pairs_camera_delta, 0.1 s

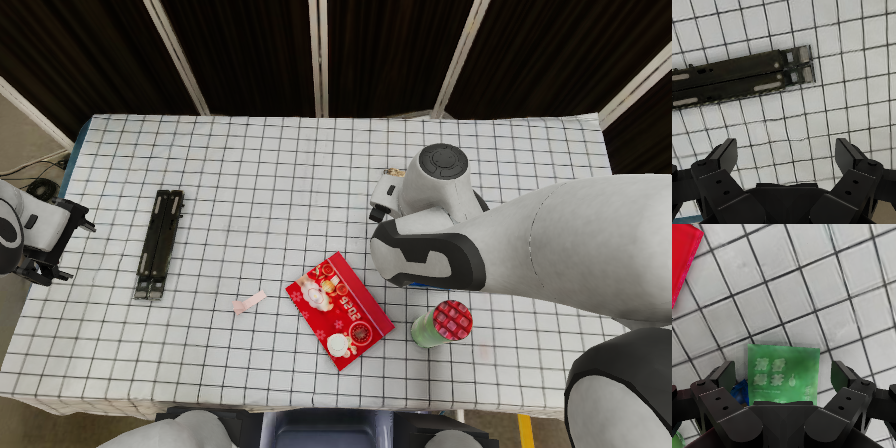R 150 32 838, 0 37 93, 42 -84 34, 85. L -479 52 703, 0 36 93, -23 91 -35, 85. Camera 838, 0 -37 -93

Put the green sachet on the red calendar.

R: position x=+0 y=+1 z=-1 rotation rx=+0.1 ry=+0.2 rz=+0.0 grip=+1 | L: position x=+0 y=+0 z=+0 rotation rx=-0.1 ry=+0.0 rz=+0.0 grip=+1
